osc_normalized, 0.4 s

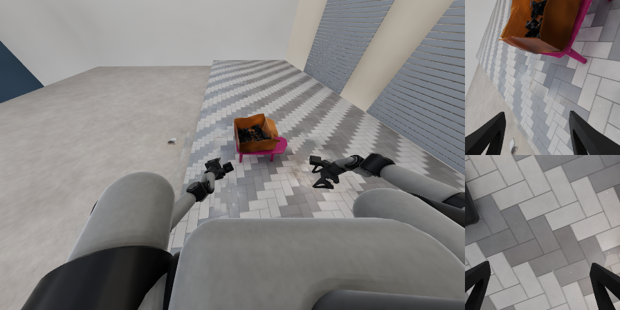R 426 -353 419, 13 35 -93, 93 -36 0, 89. L 535 119 408, 87 -34 -35, -47 -41 -78, 55. Base. Camera 64 59 964, 69 -1 -72, 0 -100 0

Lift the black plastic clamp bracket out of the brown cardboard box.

[0.000, 0.000, 0.000, 0.000, 0.000, 0.000, -0.97, 0.000, 0.000, 0.000, 0.000, 0.000, 0.000, -0.26, 0.129, 0.012, 0.011]
